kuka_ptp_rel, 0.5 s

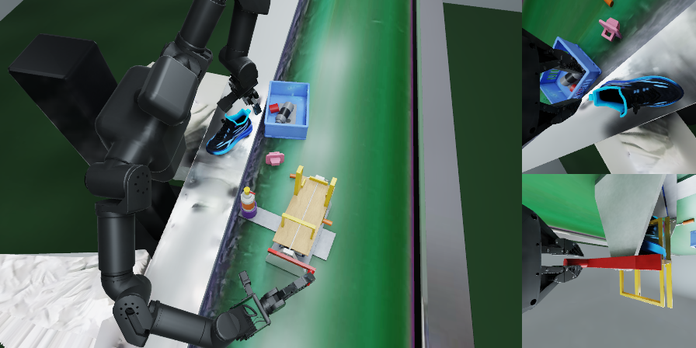R joints -17 -51 30 -67 55 -39 -33, 530 -250 174, 72 70 0, -1 0 100, 20. L joints 25 157 -23 -162 20 37 -9, 175 406 174, 5 32 -94, -79 59 16, 59. Camera 441 -513 1197, -13 50 -86, 97 24 -1

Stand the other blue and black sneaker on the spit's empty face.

R: GRIP(0.0)
L: PTP_REL {A1 3.85, A2 7.14, A3 -21.73, A4 3.60, A5 -48.36, A6 -9.80, A7 8.72}
L: GRIP(59.7)
